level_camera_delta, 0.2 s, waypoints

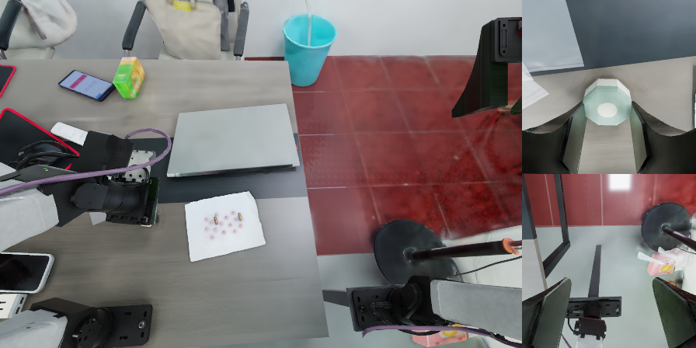R 347 259 239, 0 89 47, 100 -2 5, 87. L -260 545 145, 3 96 26, 100 -1 -9, 45. Camera 564, 2 90 43, 100 -3 0

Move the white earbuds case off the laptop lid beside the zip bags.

R490506497500500500460 L499499499500500501521
